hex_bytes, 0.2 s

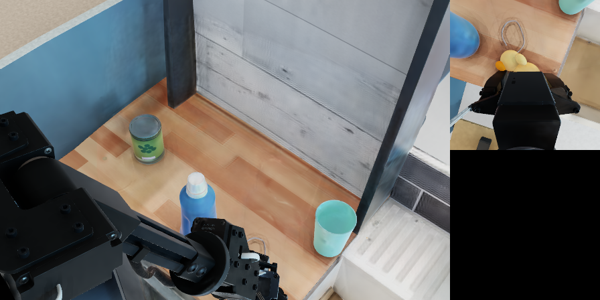R 27 593 266, 10 95 29, 93 1 -38, 50. Camera 610, 0 77 63, 100 0 0

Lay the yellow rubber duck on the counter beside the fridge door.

80B8017FF8017F6816000
